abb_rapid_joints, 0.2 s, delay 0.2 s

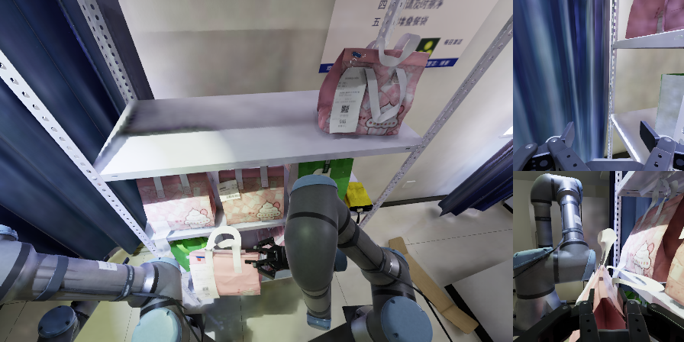R joints -17 -136 -149 105 103 0, 207 91 435, 8 100 0, 100 -8 0, 34. L joints 15 -123 -137 -76 26 158, 299 651 250, 97 -15 -18, -15 -99 0, 88. Camera -69 79 1140, 69 -3 -72, -4 -100 1
T_ROB_R: MoveAbsJ [-17.3,-136.1,-149.3,105.4,102.9,-0.3], vmax, fine, tool0;
T_ROB_R: g_MoveTo 34.2;
T_ROB_L: MoveAbsJ [15.2,-122.9,-137.3,-76.4,26.1,158.3], vmax, fine, tool0;
T_ROB_L: g_MoveTo 87.6;

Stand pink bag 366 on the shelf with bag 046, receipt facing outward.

T_ROB_R: MoveAbsJ [-31.0,-99.4,-146.4,65.7,121.6,-0.3], vmax, fine, tool0;
T_ROB_R: g_MoveTo 0.0;
